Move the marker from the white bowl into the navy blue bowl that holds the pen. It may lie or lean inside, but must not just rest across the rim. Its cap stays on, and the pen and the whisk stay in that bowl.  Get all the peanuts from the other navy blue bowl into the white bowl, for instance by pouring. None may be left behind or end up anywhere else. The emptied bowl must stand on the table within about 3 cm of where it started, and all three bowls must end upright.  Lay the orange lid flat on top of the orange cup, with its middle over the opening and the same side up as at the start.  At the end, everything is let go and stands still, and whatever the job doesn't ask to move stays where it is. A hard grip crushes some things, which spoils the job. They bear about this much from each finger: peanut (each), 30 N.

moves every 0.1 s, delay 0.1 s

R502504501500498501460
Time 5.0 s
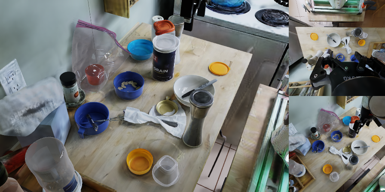C545 R533600415502600493451495413088e635514360

R503508502500497502460
R507519505499492505460
R511529509499488508460
R515537511499484511470
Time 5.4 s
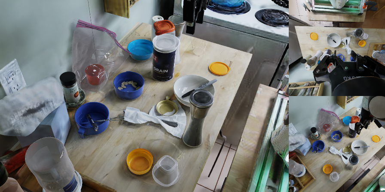C545 R534604416501600492456493411053e636514360

R518542511498482512480
R516536507499484512490
R515535506499483512500
R514536506499482513500
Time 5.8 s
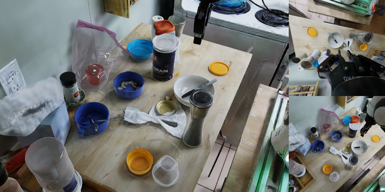C545 R540617420493599490471488405032e639515362

R512532505499484512500
R513534506499483512500
R513536506499482513500
R511532506499484512500
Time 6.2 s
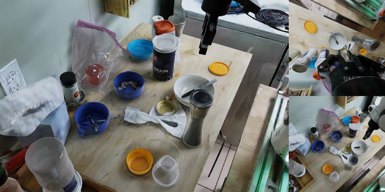C545 R545627422485598487488485402032e642516364

R511534506499484512500
R509534507499484511500
R508533508499485510500
R504525506499489508500
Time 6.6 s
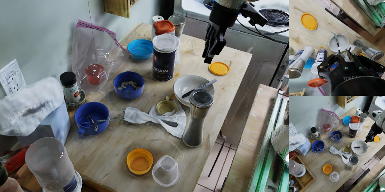C545 R549637424478596483504483402032e643516368

R503521506500491507500
R501518506500492507500
R501516506500492506500
R501515505500493506500
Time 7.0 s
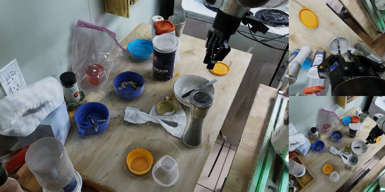C545 R551643425475595480513483402032e642515372

R500513505500494505500
R500511505500495505500
R500511505500495504500
R500510505500496504500
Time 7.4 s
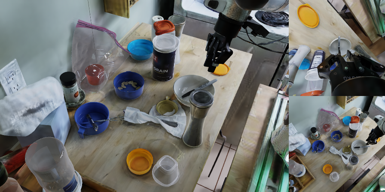C545 R553646426473594478519482403032e640515376

R500510505501496504500
R498508504501497503500
R498505503501498503500
R497503503
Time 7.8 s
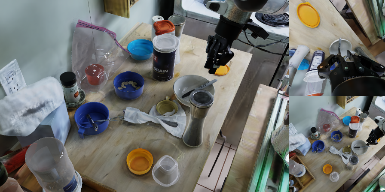C545 R553648426473593477522483404032e639515377

R497502503
R497502503
R497502503
R497502502
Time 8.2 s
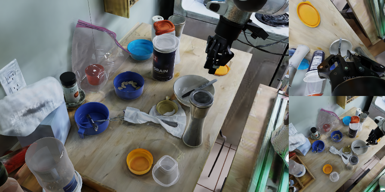C545 R553648427472593477523483404032e639515378

R498501501
hold
hold
hold
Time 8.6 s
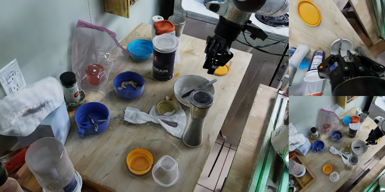C545 R552649427471593477523484404032e639514379

hold
R500506499
R499512499
R497525498
R497532497
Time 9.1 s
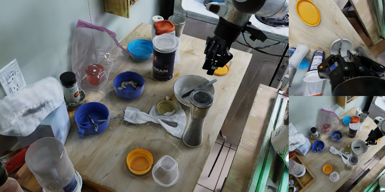C545 R552651427469592477523484404032e636514381

R498534498
R499529499500499497500
R499524501501499497500
R498519502
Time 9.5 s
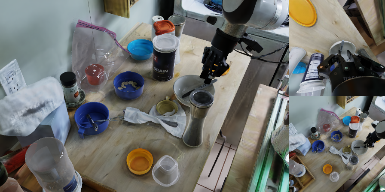C545 R551660425470592477522483404032e628513388

R497515503
R496512503
R496510504
R495508504
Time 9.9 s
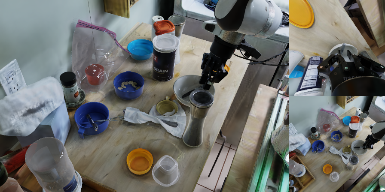C545 R551665424470593477522484404032e622513391

R495506504
R495505503e478499499
R494505502e477499498
R495503502
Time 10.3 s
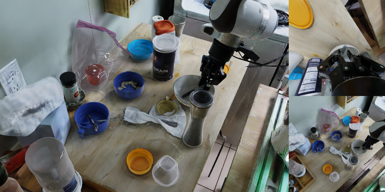C545 R551667424470593478522484404032e617513393

R495502503
R496500503
R495498503
R495497502
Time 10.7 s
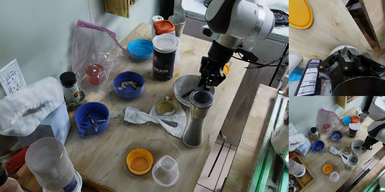C545 R551668424472593478523484404032e614513392

R495497502
R496498501
R497498499
R498499498
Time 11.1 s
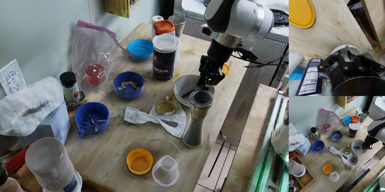C545 R550668425471593479523485404032e614513392

R499499498
R499500497
R499500498
hold
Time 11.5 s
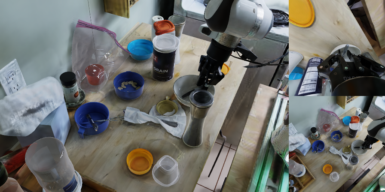C545 R549667425471593478523484404032e614513392

hold
hold
hold
R501500500500500500467
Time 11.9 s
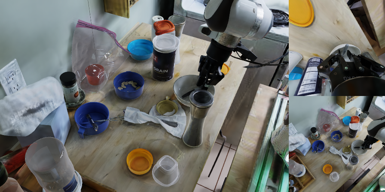C545 R549667425471593477523484404032e614513392

R501500500500500500467
R500500500500500500471
R500500500500500500481
R500500500500500500489
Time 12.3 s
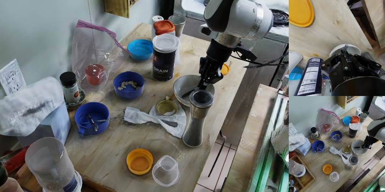C545 R549668425471593477523484404011e614513392

R500500500500500500489
R500500500500500500489
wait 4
R500495500
R500490500
R499476500
R496464498
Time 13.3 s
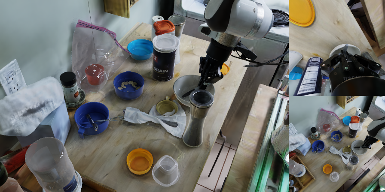C545 R550666425473594477525484404011e616513391

R485456494500504501490
R475452489501506502490
R465461484502507501490
R460472481502508499490
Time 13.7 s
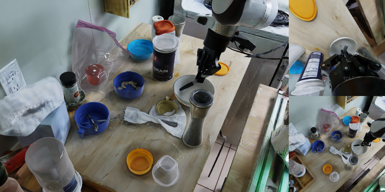C545 R543655423473594478522483404011e623512386

R460482481502508497490
R459488484502509496490
R456491485503509495490
R453494487503510495490
